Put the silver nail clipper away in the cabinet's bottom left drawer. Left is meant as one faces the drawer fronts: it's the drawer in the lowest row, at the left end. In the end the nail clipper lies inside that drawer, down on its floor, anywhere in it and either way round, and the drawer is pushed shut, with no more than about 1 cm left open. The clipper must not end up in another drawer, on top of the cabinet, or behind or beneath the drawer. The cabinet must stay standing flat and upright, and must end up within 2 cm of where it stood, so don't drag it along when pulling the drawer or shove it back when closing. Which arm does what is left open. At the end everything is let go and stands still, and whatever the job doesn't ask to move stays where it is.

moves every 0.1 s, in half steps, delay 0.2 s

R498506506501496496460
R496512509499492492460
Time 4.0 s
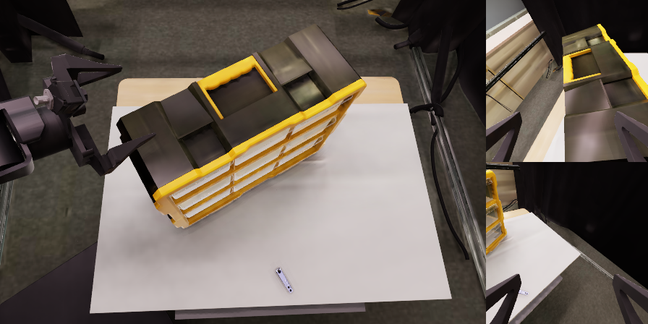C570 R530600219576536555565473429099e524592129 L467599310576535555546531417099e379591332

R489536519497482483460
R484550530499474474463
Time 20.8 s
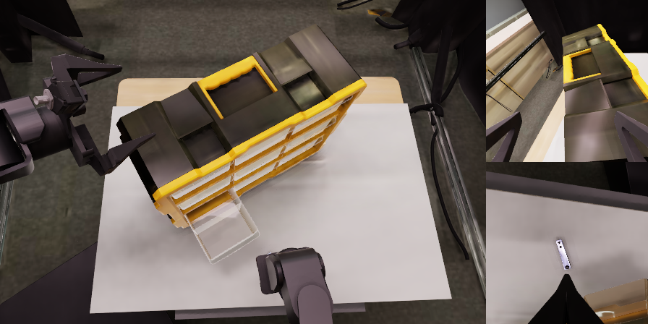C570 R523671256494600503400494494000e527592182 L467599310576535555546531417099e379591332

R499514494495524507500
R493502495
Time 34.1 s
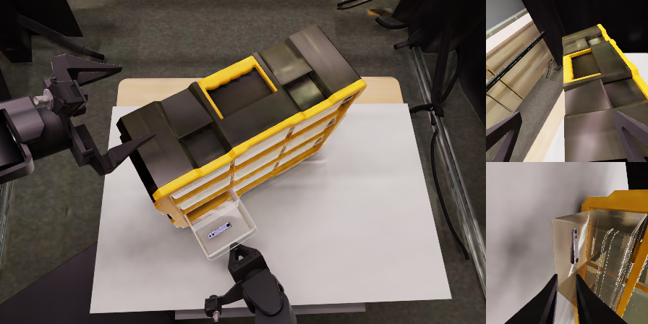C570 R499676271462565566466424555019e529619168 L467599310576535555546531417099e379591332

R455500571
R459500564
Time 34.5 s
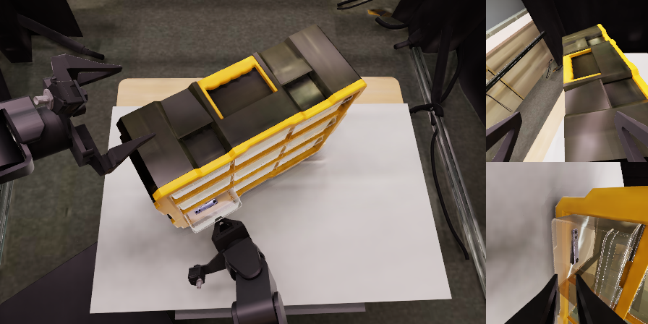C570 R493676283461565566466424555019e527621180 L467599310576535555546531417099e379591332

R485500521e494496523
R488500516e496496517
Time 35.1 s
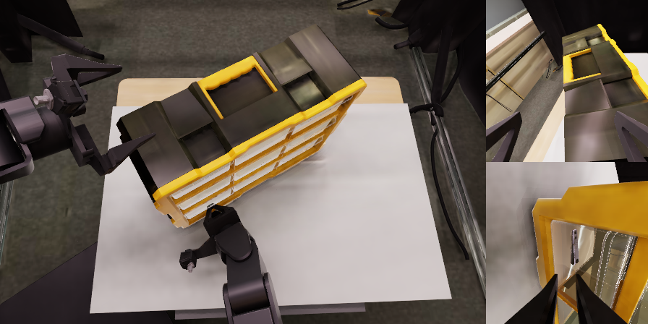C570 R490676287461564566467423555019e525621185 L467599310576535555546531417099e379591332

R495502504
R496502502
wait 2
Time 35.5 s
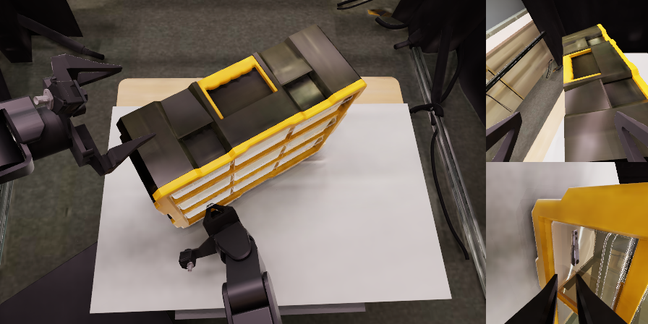C570 R489677287460564566467423555019e525621185 L467599310576535555546531417099e379591332

hold
hold
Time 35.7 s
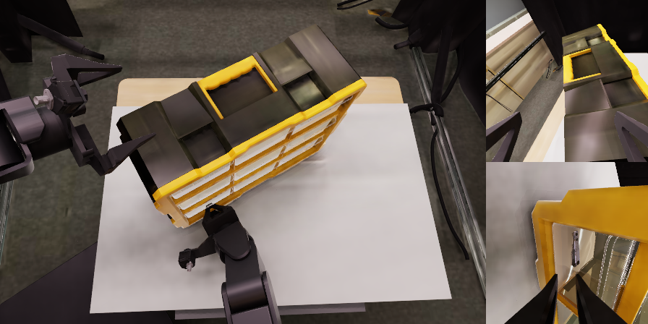C570 R489677287460564565467423555019e525621185 L467599310576535555546531417099e379591332

R505498493
R510498485
R523488465
R536480447
R548470433
R545464436
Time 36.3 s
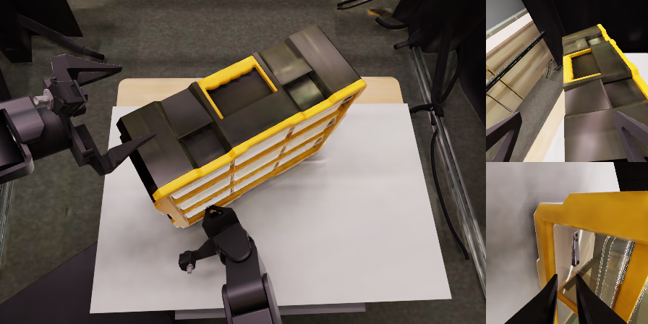C570 R492675282460565565466424555019e527619180 L467599310576535555546531417099e379591332

R525466454
R515474469
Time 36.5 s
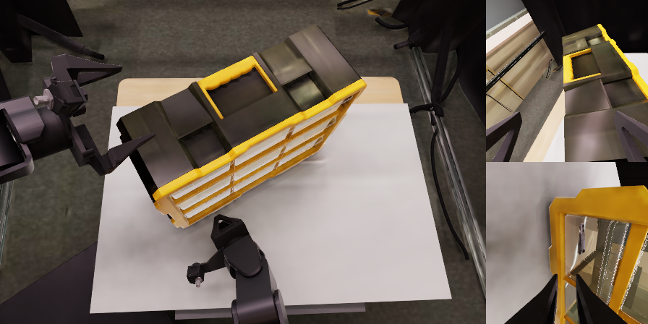C570 R496672278461565565466424555019e528617176 L467599310576535555546531417099e379591332

R506486482
R506492487
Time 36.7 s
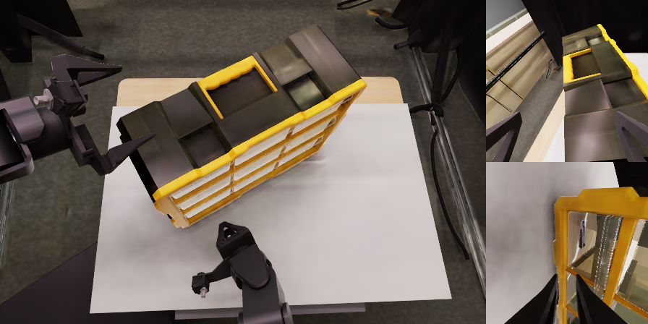C570 R497670276461565565466424555019e529616173 L467599310576535555546531417099e379591332

R509492491
R509494491
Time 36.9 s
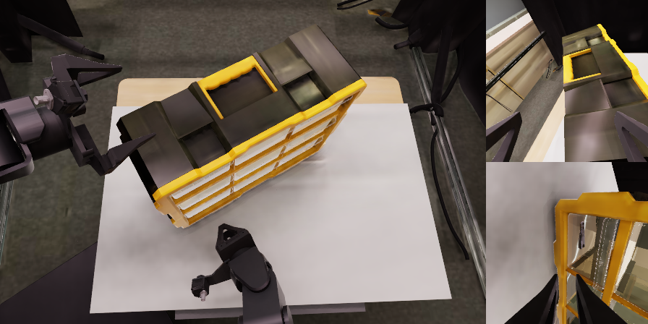C570 R496670275461565565466424555019e529615172 L467599310576535555546531417099e379591332

R509494491
R509494491
R507492493
R502494497
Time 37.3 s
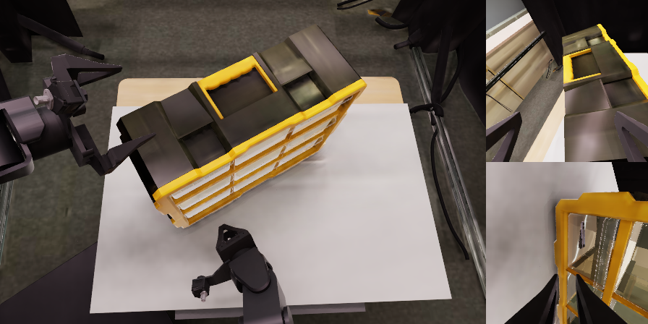C570 R497670274461565565466424555019e529615171 L467599310576535555546531417099e379591332

hold
hold
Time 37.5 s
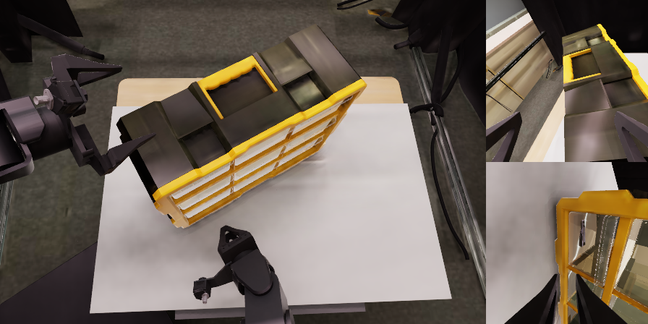C570 R497670274461565566467424555019e529615171 L467599310576535555546531417099e379591332

hold
hold
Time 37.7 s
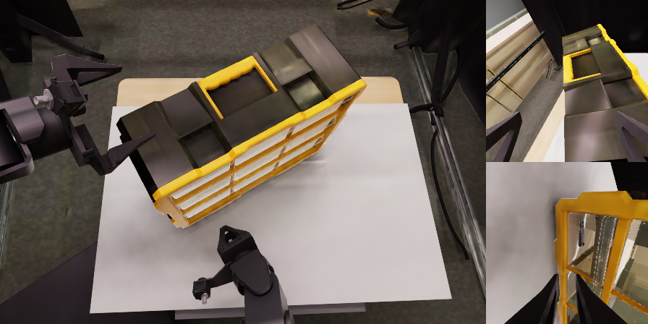C570 R497669274461564566466424555019e529615171 L467599310576535555546531417099e379591332

hold
hold
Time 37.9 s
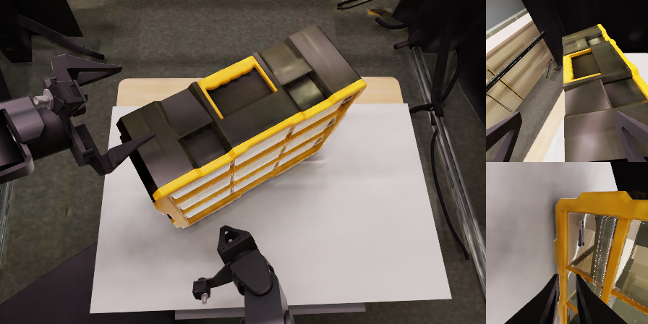C570 R497669274461564566467424555019e529615171 L467599310576535555546531417099e379591332

hold
hold
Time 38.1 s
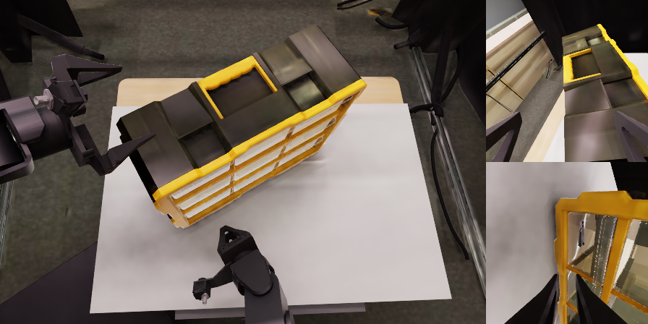C570 R497669274461564566467424555019e529615170 L467599310576535555546531417099e379591332

hold
hold
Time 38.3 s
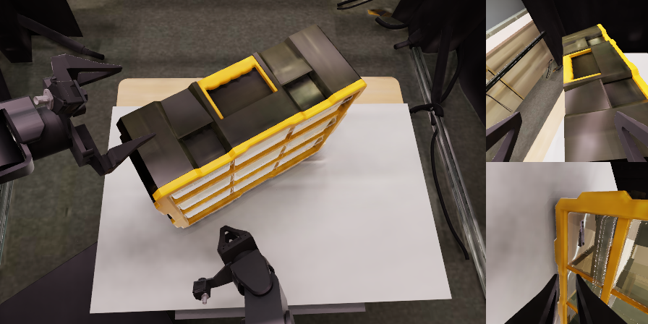C570 R497669274461564566467424555019e529615170 L467599310576535555546531417099e379591332

hold
hold
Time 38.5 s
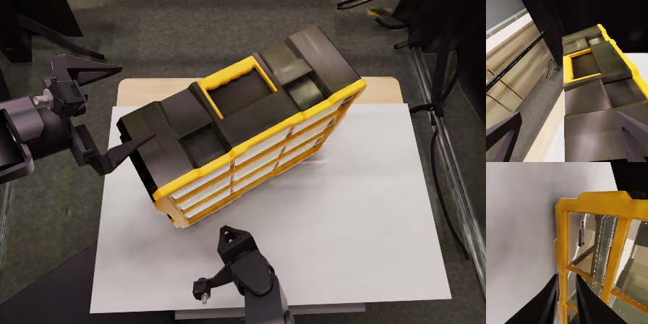C570 R497669274461564566467424555019e529615170 L467599310576535555546531417099e379591332

hold
hold
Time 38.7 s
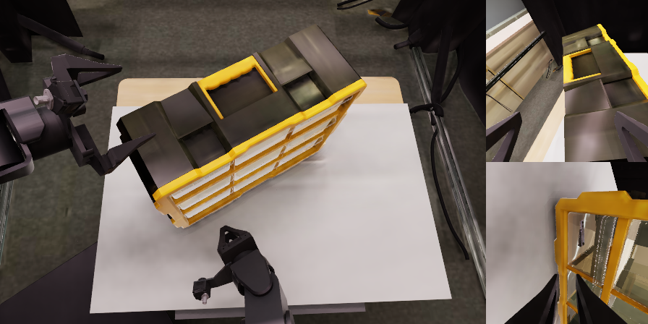C570 R497669274461564566467424555019e529615170 L467599310576535555546531417099e379591332

done
